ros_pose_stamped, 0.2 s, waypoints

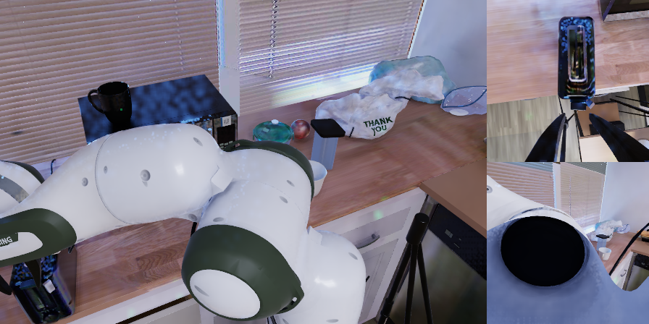R 390 388 186, 1 0 -100, -14 -99 0, 49. Camera -191 181 848, 71 -34 -62, -43 -90 0
pose: {position: {x: 0.3898, y: 0.3878, z: 0.1863}, orientation: {x: -0.997, y: 0.071, z: -0.003, w: 0.001}}
gripper: {position: 0.0487}

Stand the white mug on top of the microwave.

pose: {position: {x: 0.3948, y: 0.3865, z: 0.1807}, orientation: {x: -0.997, y: 0.073, z: -0.001, w: 0.001}}
gripper: {position: 0.0490}
